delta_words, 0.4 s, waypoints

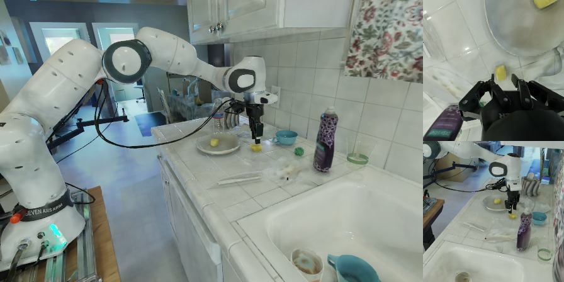R 179 364 855, 5 100 0, -8 1 100, 52. Camera 630, -2 39 92, 100 6 0

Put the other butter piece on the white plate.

R right 2 down 39 near 1 cw 1 tipright 1 close 17
